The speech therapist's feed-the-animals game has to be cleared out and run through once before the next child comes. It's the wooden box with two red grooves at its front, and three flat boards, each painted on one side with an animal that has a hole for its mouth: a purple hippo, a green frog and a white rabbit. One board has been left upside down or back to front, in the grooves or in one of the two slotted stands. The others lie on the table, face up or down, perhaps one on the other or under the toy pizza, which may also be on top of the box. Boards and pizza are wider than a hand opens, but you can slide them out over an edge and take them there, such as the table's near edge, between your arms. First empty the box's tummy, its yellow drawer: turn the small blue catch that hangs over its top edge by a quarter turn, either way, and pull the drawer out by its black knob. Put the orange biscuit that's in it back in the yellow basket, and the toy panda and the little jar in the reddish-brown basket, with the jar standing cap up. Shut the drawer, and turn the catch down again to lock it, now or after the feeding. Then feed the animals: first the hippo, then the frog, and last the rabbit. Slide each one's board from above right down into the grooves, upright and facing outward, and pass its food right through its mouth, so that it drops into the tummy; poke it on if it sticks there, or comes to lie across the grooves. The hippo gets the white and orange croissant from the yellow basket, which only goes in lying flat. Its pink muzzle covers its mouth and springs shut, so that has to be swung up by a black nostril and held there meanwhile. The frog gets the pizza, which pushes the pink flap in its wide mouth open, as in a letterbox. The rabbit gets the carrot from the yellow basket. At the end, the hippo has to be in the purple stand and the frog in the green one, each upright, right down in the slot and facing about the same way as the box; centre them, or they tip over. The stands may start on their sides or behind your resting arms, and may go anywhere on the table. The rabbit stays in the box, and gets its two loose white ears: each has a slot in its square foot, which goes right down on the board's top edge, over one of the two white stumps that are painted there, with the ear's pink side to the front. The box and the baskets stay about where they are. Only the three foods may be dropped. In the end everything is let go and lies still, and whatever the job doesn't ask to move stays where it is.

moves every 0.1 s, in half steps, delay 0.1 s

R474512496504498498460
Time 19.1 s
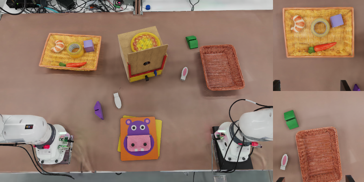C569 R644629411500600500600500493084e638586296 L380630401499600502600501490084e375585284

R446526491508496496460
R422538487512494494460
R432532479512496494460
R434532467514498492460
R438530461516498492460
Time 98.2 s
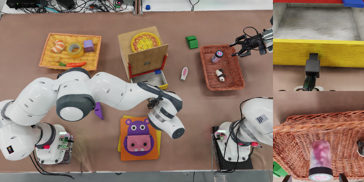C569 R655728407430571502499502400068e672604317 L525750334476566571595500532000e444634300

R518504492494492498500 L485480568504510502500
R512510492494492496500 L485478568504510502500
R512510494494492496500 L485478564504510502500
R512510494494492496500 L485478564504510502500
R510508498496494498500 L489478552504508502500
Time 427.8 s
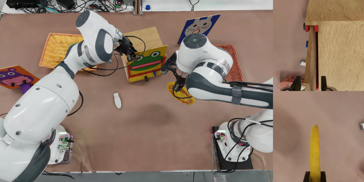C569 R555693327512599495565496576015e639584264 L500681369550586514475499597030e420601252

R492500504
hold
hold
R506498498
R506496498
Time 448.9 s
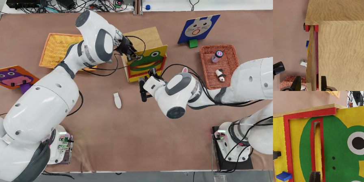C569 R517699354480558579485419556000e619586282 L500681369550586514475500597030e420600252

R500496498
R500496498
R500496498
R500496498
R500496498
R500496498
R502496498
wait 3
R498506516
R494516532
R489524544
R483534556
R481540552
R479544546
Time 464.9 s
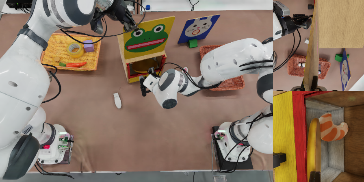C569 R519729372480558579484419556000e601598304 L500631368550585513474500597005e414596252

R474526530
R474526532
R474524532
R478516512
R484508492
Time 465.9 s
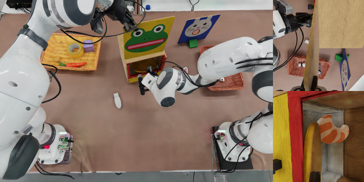C569 R516730371479558578483419556000e601598303 L500631368550585513474500597005e413596252

R531436404
R535428406
R539428408
R533444436506504500500
R528462462506504498500
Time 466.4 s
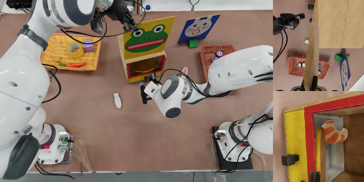C569 R519722356477559577485419557000e606593295 L500631368550585513474500597005e413596252

R522478486506504498500
R516490496504504498500
R512494498
R510494498
R508494498
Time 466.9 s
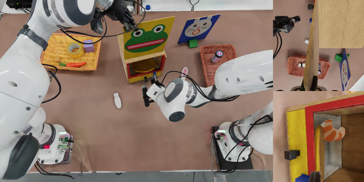C569 R521719354478558578485419556000e610590290 L500631368550585513474500597005e413596252

R504494496
R500494496
R500494496
R500494498
hold
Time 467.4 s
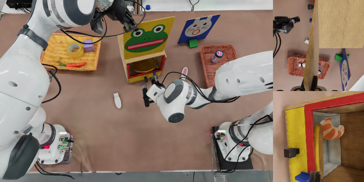C569 R522718353479558579485418556000e610590290 L500631368550585513475500597005e413596252

hold
hold
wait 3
R492516522
R487530546
R479544568
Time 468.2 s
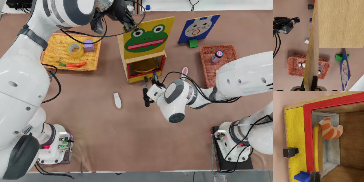C569 R522717353479557579485418555000e610590290 L500631368550585513475500597005e413596252

R471558586
R461564586
R457570577
R457564559
R461556546496496504500
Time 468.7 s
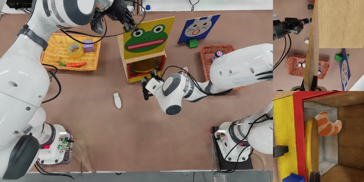C569 R522721364481557580485418555000e606593296 L500631368550585513475500597005e414596252

R466548536498496504500
R468542534498496504500
R470540534498496506500
R472540536498496506500
R474542536498496506500
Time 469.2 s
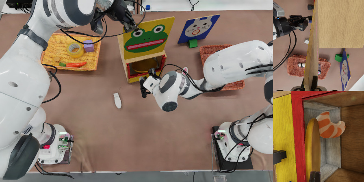C569 R519725369482557580485418555000e603596300 L500631368550585513475500597005e414596252

R474544536498496504500
R474546536498496504500
R472546536498494504500
R474546536498494504500
R474546536498496506500
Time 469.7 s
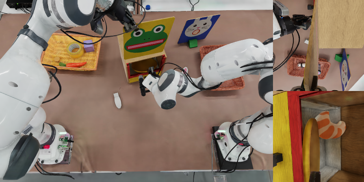C569 R519727372482557580484418555000e601598303 L500631368550585513475500597005e414596252

R476542530496496506500
R476542530496496506500
R476542530496496506500
R476542528496496506500
R478540524496494506500
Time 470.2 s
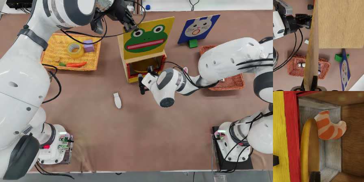C569 R518729375482557580485418555000e600599305 L500631368550585513475500597005e414596252

R478538520496494504500
R480536518496494504500
R480534516496496504500
R482534516498496504500
R484532514498496504500
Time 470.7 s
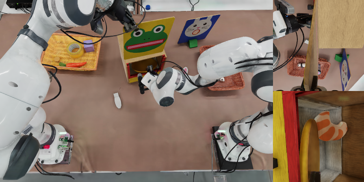C569 R517730376481557580485418555000e599601306 L500631368550585513475500597005e414596252

R488528510
R494524502
R500518494
R502514490
R500498494
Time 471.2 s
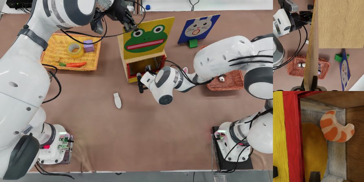C569 R515734378479558579485418556000e597603309 L500631368550585513475500597005e414596252

R502496494
R502494494
R502494494
R502494494
R502494494
R502496494
R502496494
R502496494
R502496494
R508480476
R513466458
R519452442
R527442434
R535434428
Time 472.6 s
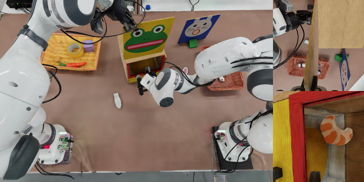C569 R514731371477557579484418555000e599600305 L500631368550585513474500597005e414596252

R541426430
R543418435502506498500
R543412437502506498500
R543414439504506496500
R553410447502506494540 L484500492
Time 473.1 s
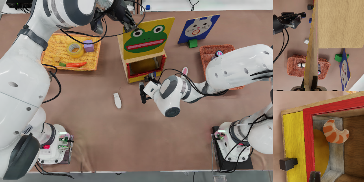C569 R517723358476558578486419557000e606593295 L500631368550585513474500597005e413596252

R561408455502508492540 L468500484500504500495
R564410465500510492539 L458502475
R574412489498512490527 L452504463498508500495
R582418509496514488515 L455508455496508500495
R590420523494516486500 L455510451496508502495
